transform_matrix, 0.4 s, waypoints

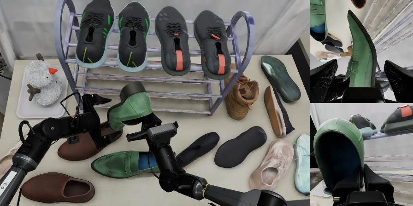R 327 -46 309, 96 29 2, 29 -94 -18, 6. L 319 63 279, 41 -69 -60, 91 28 31, 99. Camera -3 6 1046, 43 -10 -90, -5 -99 9
right matrix: 0.032 0.292 0.956 0.327 -0.174 -0.940 0.293 -0.046 0.984 -0.176 0.021 0.309; gripper: 0.006
left matrix: 0.042 0.909 0.414 0.319 0.668 0.283 -0.689 0.063 -0.743 0.306 -0.595 0.279; gripper: 0.099

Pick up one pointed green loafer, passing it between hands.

right matrix: 0.031 0.289 0.957 0.327 -0.174 -0.941 0.290 -0.046 0.984 -0.176 0.021 0.309; gripper: 0.000
left matrix: 0.044 0.909 0.415 0.346 0.664 0.284 -0.692 0.029 -0.746 0.306 -0.591 0.243; gripper: 0.100
